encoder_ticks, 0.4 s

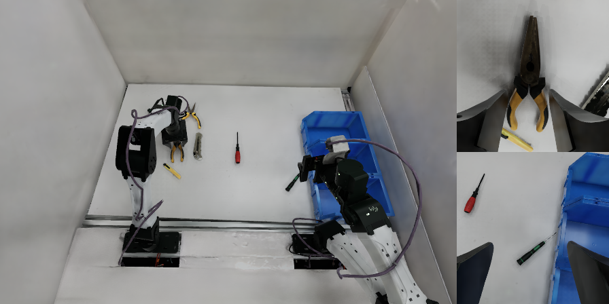R joints 21 28 42 -36 8 3, 219 -244 243, 91 20 -36, 21 -98 0, 89. L joints -7 121 87 -44 -6 -16, 416 263 20, 24 8 -97, 18 -98 -3, 52. Camera -165 34 972, 50 0 -87, 1 -100 1
2289,2368,2523,1643,2137,2081,89,1966,3422,3043,1548,1981,1861,52

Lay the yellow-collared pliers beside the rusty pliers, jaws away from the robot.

2289,2368,2523,1643,2137,2081,89,1966,3398,3105,1462,1981,1862,61
